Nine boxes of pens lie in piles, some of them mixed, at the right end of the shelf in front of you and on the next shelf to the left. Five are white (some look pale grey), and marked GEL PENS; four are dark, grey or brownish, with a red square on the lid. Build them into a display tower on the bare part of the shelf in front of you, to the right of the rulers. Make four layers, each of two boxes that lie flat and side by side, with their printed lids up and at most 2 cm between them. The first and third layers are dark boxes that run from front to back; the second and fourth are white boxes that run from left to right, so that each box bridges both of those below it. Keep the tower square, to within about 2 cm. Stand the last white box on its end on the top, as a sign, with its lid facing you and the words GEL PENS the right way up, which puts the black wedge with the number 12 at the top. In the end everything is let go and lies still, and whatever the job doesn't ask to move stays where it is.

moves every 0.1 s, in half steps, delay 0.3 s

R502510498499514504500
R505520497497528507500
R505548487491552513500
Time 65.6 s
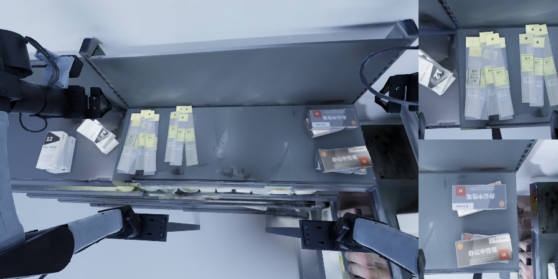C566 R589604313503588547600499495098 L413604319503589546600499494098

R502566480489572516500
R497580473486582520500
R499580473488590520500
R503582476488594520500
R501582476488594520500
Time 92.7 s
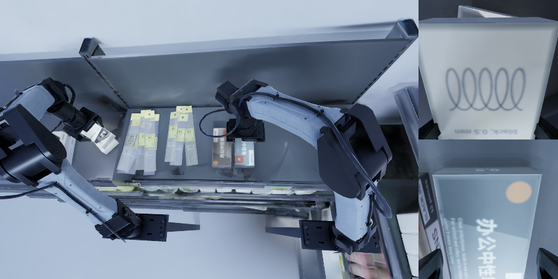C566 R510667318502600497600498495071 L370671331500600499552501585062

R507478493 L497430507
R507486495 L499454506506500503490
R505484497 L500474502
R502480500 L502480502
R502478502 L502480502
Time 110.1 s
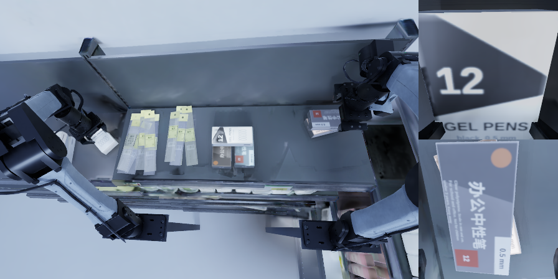C566 R584655332500599511497511401097 L370678331501600498569501572057

L496448509507500503490
L500470502506500503490
L500474502506500503490
L500474502506500503490
L499472504506498503490
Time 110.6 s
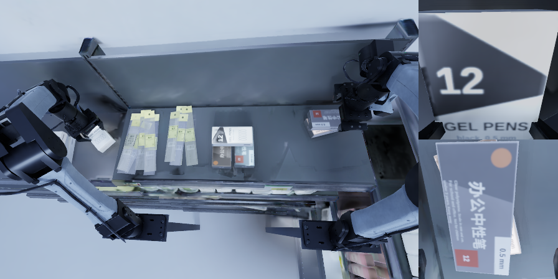C566 R584655332500599511497511401097 L370673331502600497570501572057

L499470504506498503490
L499472504506498503490
L499472504506498503490
L499474504506498503490
L500484502
L500494500
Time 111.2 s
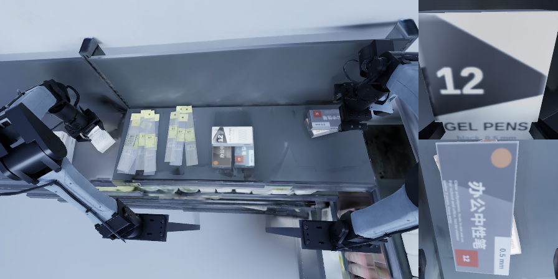C566 R584655332500599511497511401097 L370672331502600497570501572057

hold
hold
hold
L510498500500508500490
L521496498500516500490
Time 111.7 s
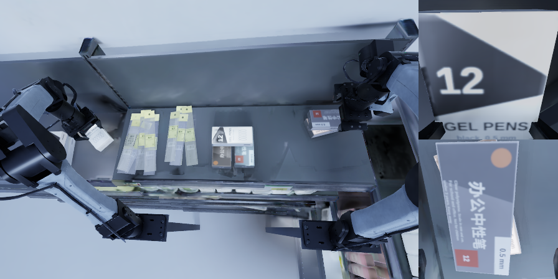C566 R584655332500599511497511401097 L370669331500600499570500572057

L553490488500534500490
L582486477500548500490
L618478470500568500490
L634474469502580500490
L645472465502588498490
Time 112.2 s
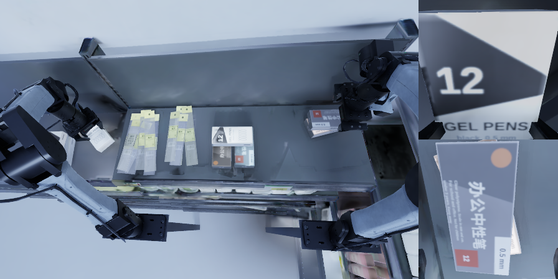C566 R584655332500599511497511401097 L374668330501600498574501567057

L648474461500590498490
L647476457498590498490
L648480453496588499490
L648480451494588499490
L648480451494588499490
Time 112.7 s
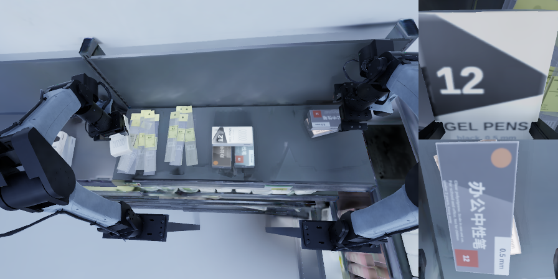C566 R584655332500599511497511401097 L403661324500600500598500522057

L644482450494586499490
L642484448494586501490
L642484450496586501490
L645480457498586500490
L647480467500586500490
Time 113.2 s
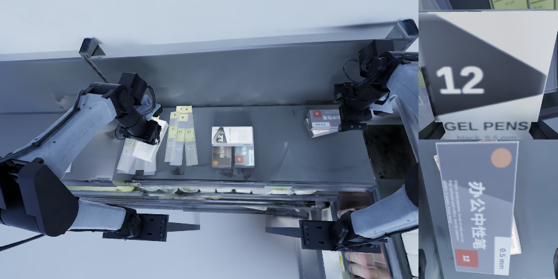C566 R584655332500599511497511401097 L435655316500600500593500463057

L648488470498586500490
L647504467495588503490
L646512463495588503490
L645520465497586504490
L645526469498584502490
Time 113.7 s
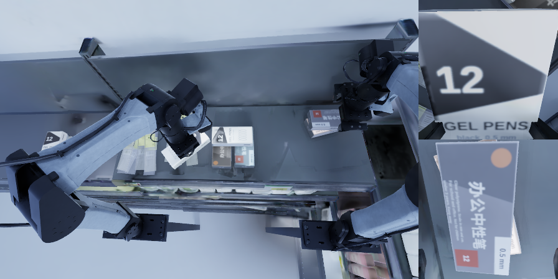C566 R584655332500599511497511401097 L467650306501600501557501418057

L620548480500568502490
L594566488500554500490
L552576506498534502490
L530574522498520502490
L516556534498510500490
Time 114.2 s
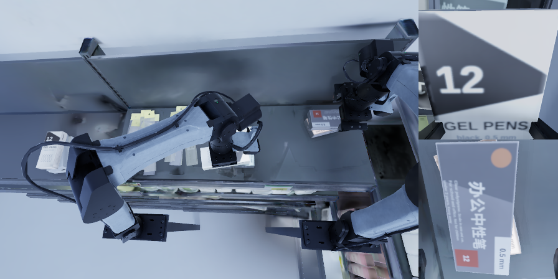C566 R584655332500599511497511401097 L496653299501600501509500400057

L508542534
L505530527
L505524515
L509522508
L509522506
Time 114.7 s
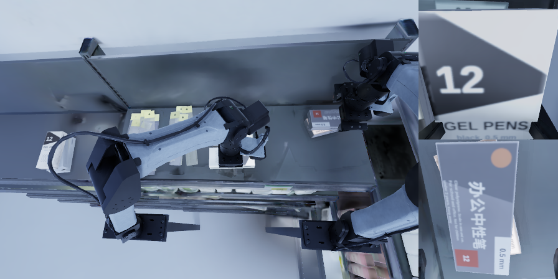C566 R584655332500599511497511401097 L499662301500600500500500400057

L507522505
L507522505
L507518505
L505510505
L506502503
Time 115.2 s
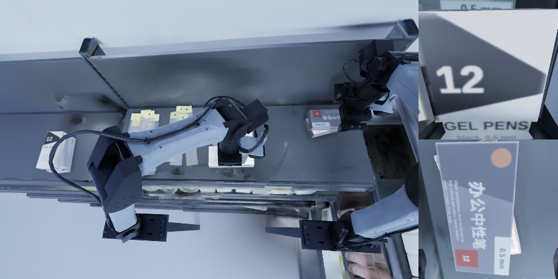C566 R584655332500599511497511401097 L499663302499600500499500400057

L504498503
hold
hold
hold
hold
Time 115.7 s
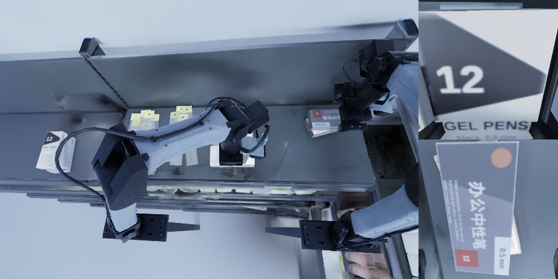C566 R584655332500599511497511401097 L500665303499600500497500400057

R503508507502500498500 L502506498
R503516515 L504512499
R504534519504500499500 L502520500
R506552522 L500524498
R505560515 L497522495
R504562511 L491520492
R503550505 L489516492
R504540503502500500500 L488514489497498506490
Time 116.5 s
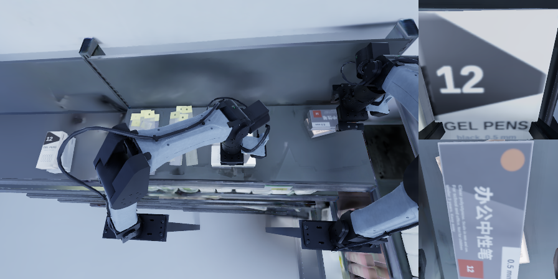C566 R584659334500599512497512401097 L501666304501600500497500400057

R503524505500500500495 L488514489497498506490
R504514503500500500495 L487514491497498506490
R502508500500500500492 L489514492497498506514
R502504498500500500494 L489512492497498506510
R502506498500500500489 L489510492497498506512
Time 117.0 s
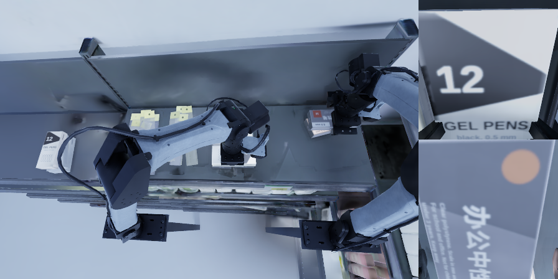C566 R584667334500599512497512401094 L501667304501600500497500400057

R503506496498500500491 L491508494
R501506496498500500480 L493488495499500504500
R501506496498500500485 L491474492497500506500
R501506494498500500460 L489440492497500506500
R502506492496500499464 L489406492
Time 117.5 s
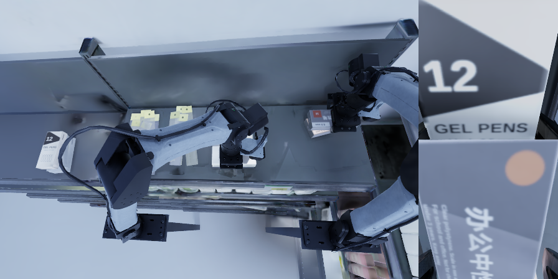C566 R584667335500599512496512401076 L500669303499600499498499400070

R500496488496500501469 L496382497
R499484484494500501469 L500370500
R499460482494500501469 L500388500503500496500
R500434478494500501490 L500414500503500496500
R501426486498500500490 L493460495
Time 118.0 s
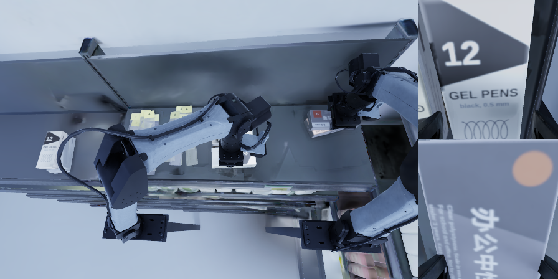C566 R584667335500599513497513401061 L500659303497600498498497400070

R501422504508500500490 L493482495
R500444508511500498490 L498490498
R500466508511500498490 L498488498
R500476508508500500490 L502486500505500495500
R500476508508500500490 L502484500505500495500
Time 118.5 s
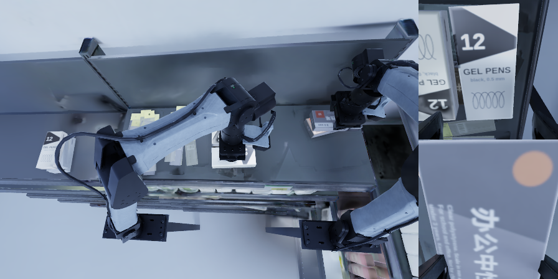C566 R585662332499600508496508400061 L500649303497600498498498400070

R500476508508500500490 L504482503505500495500
R500476508508500500490 L506478503505500493500
R498476508508498500490 L505478505505500493500
R498476508508498500490 L505478505505500493500
R498478508508500500490 L504482503505500495500
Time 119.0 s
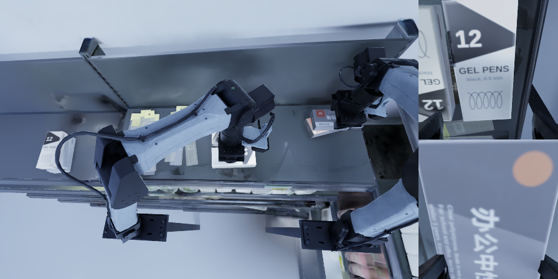C566 R585662332499600508496508400061 L500651303496600497499497400070

R499484506506500499490 L504490503
R499492506 L504496503
R499496504 L501500504
R499498504 L502500502
R499498504
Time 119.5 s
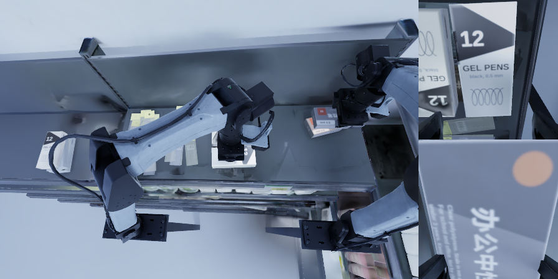C566 R585659333500599512496512401061 L500648303499600499499499400070

R499498504
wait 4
R491500496500494500490 L491502502500498500500
R481498494498488500490 L481502504500494500500
R452494487498474500490 L448502504500484500500
R424490481498460500490 L416502504500476500500
R386484470498442500490 L373502506498466500500
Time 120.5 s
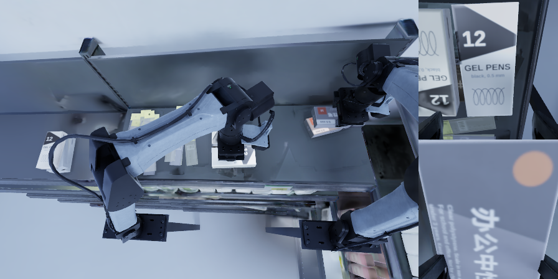C566 R585659333500599512496512401061 L500648303499600500499500400070

R366484458496432501490 L351502510500458500500
R349488446492422500490 L333506509500454500500
R344490441490420500490 L330508506498454500500
R342492443490418500490 L328510504498456502500
R342486451494416501490 L328512504498458502500
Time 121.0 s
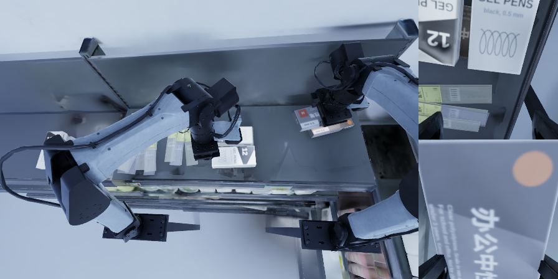C566 R565654332497599515526515405061 L479647305500600500519500402070

R341490457496416501490 L329514502496460501500
R343504458492416500490 L329516500496462501500
R344520454488416498490 L329516500496464501500
R347526450487416495490 L331516498496466501500
R354522454489420496490 L334516496494466501505
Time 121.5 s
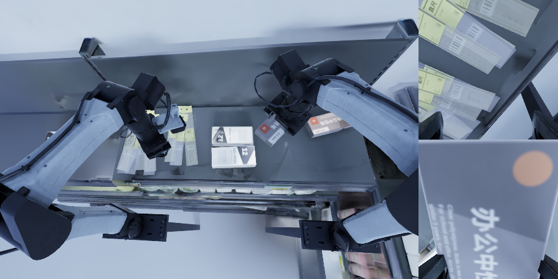C566 R532648323490599513573516433061 L441646308500600501554501416070

R360520457491422496490 L334516496494466499505
R387528464493438497490 L335516499494464499509
R410536468493450497490 L334514507494464497506
R452546474491468494490 L335512509496464497508
R477550481489482494490 L335514509496462497505
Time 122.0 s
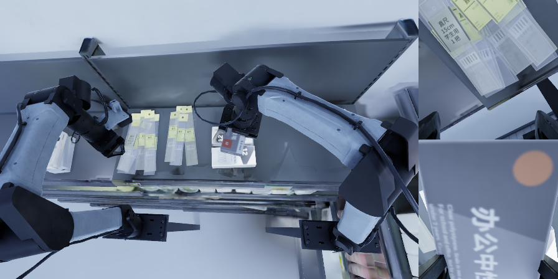C566 R499648317486599506596515478061 L404647309499600501581501441076

R492542486491490496490 L338516505495460495508
R496534489491494496490 L338516503495458495506
R496532489491494496490 L347518501493458493508
R496532489491494496490 L358518497494460491505
R496532489491496496490 L389522495494466491505
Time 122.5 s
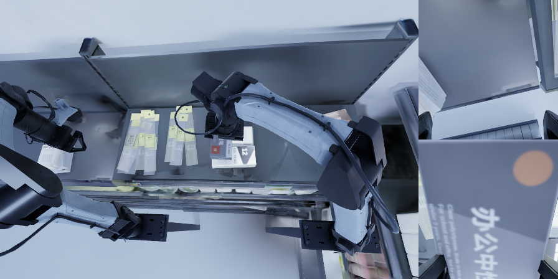C566 R491651314487599504599514493061 L367647312498600501596502472089

R496530489492496498490 L412526493494472491500
R496524489492496498490 L455532491492482488500
R498516491 L477536492492488488500
R497510493 L500534490492494488500
R499508496 L506530489494496489500
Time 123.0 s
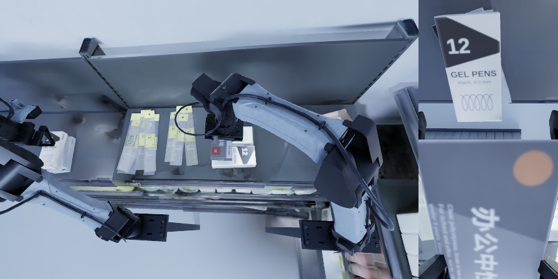C566 R491654314488599502599512494061 L337648314496600503600505496097

R501504496 L506524491494498491500
L504524491494498491500
L506524491494498491500
L504524491494498491500
L504522491496498491500
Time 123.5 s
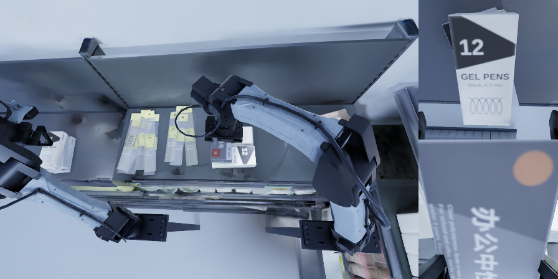C566 R491655313488599499599512495061 L335649314497600502600503499097

L503514493497500493500
L503504496
L504500501
L504500503
hold
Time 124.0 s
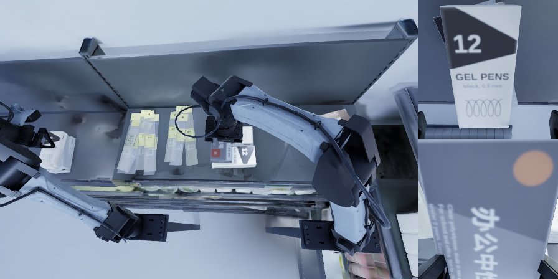C566 R491656313488599499599512495061 L335652312500600499600500500097

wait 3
R498506502
R495514503502500502490
R497522504
R498526502
R497516504502500500490
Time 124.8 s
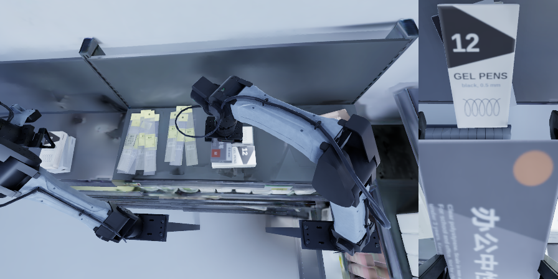C566 R491656313488599499599512495061 L336652312501600499600499500097

R495506503
R495502503
R495500503
R495500503
R497502504
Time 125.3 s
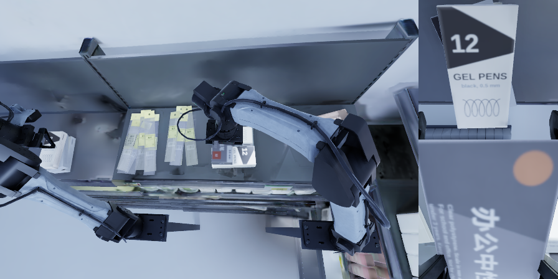C566 R491660312488599499599512495061 L336652312501600499600499500097

R497500504502500500514
R498500502500500500509
R498502502500500500510
R502502498
R507490495496502497500
R512480492495502495500
R514446490495502493500
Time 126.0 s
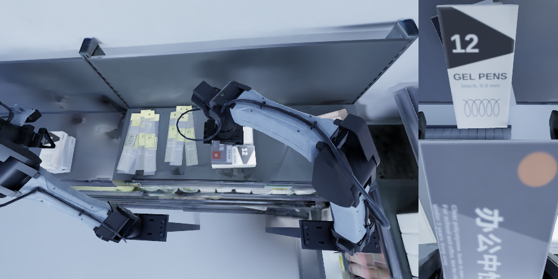C566 R490659313488599500599512496071 L336652312501600499600499500097

R514416490495500493500
R512398490495500495500
R516400489493500493500
R517432487492502490500
R517462487492502490500
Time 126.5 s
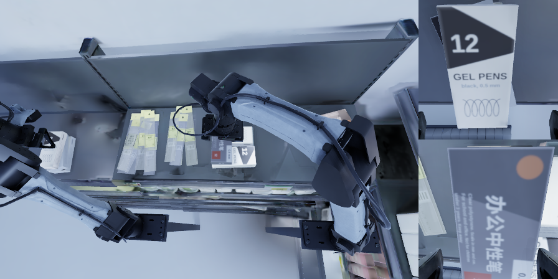C566 R489650314486599501599514496071 L336652312501600499600499500097

R520504483490502488500
R519524485490500488500
R514526489492500490500
R514522492493502493500
R509514496495502495500
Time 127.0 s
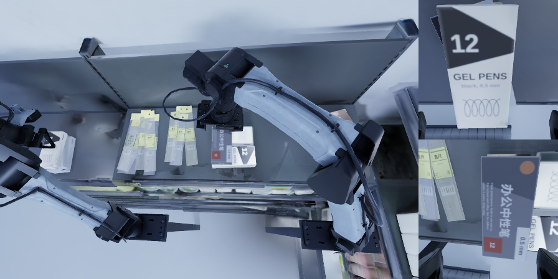C566 R489636314484599503599516496071 L336652312501600499600499500097

R507510497497502495500
R507508497
R507508497
R507508497
R504504499
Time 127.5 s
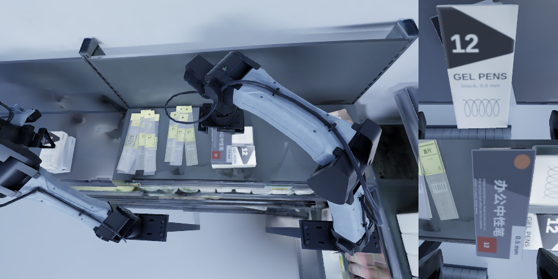C566 R490639313486599501599514496071 L336652312501600499600499500097

R504504499
R504504499
R504504501
R504504501
R502504500
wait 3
R509502506500506500500
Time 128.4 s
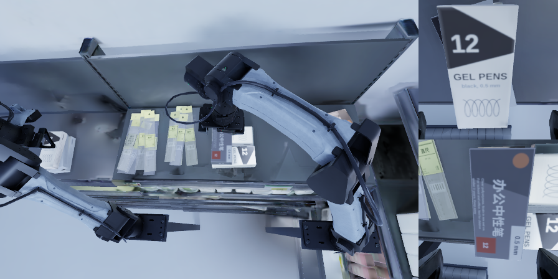C566 R490639313487599500599513495071 L336652312501600499600499500097

R516502511502512502500
R541506518504526503500
R562500526507538507500
R598488539512556511500
R618480551518568514500
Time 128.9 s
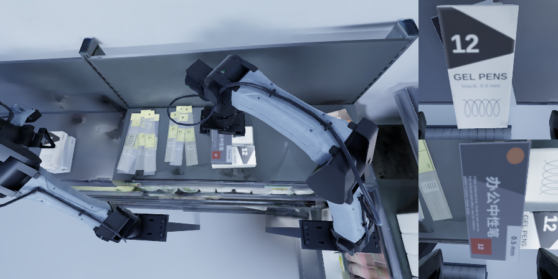C566 R492643312490599497599510493071 L336652312501600499600499500097

R634484554518576512500
R642496556519580510500
R644504556517580507500
R646508555515580507500
R646506555517580505509
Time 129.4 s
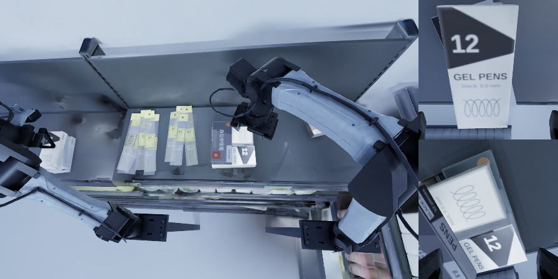C566 R516648316492600499589507456071 L336652312501600499600499500097

R649506553518580503509
R651506552516580503512
R653506552516580501507
R645508548514574501510
R636508543513568498507
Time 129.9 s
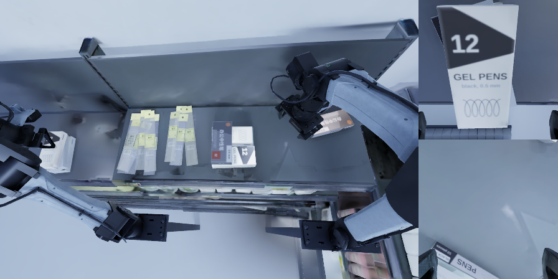C566 R549655324494600504553507415081 L336652312501600499600499500097

R611508536511556498507
R592512528507546497500
R563508522507530497500
R543502521507520497500
R523494519507510497500
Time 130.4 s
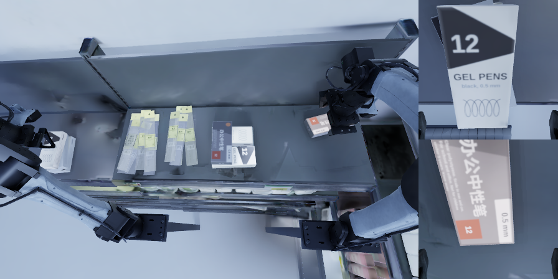C566 R578659330498600509508509401095 L336652312501600499600499500097

R513492515507506497500
R510490514507504497500
R510488514507502497500
R510488514507502497500
R510486514507502497500
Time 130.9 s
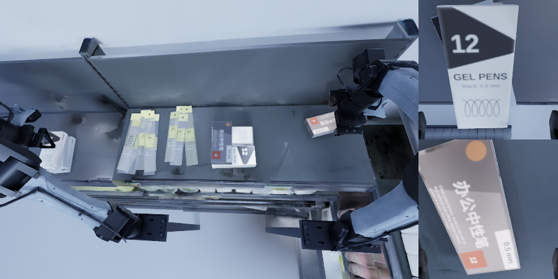C566 R583662331499600509498509400096 L336652312501600499600499500097

R508488514507502497500
R506488511506502499500
R503492507
R501494504
R500494502
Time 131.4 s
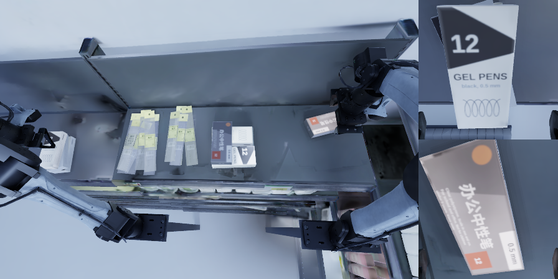C566 R584661332500599510497510401096 L336652312501600499600499500097

R500494502
R500496500
R500496500
hold
hold
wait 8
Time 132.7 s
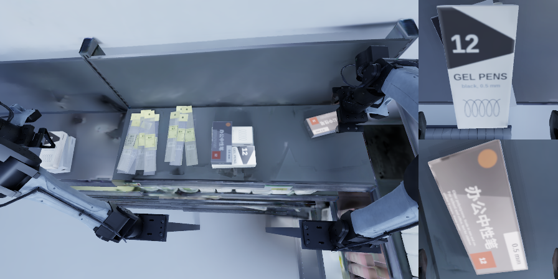C566 R585660333500599512496512401096 L336652312501600499600499500097

R499510506502484500500
R498518512504468499500
R499538514504456499500
R498560512502448500500
R497576504498460502500
R498586502494474501500
R494578497494486501500
